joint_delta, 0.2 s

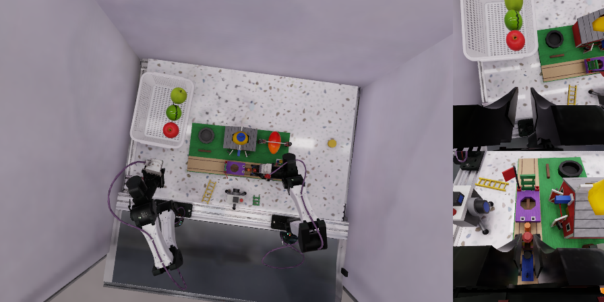R joints 16 88 42 -12 -65 -54, 248 -83 85, -4 93 -37, 100 3 -2, 19. L joints 25 47 61 -60 24 23, 205 338 238, 75 -9 -65, -12 -99 -1, 26. Camera 274 52 1429, 4 1 -100, 13 -99 -1

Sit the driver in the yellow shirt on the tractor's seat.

R496503483523499496487 L500500500500500500499
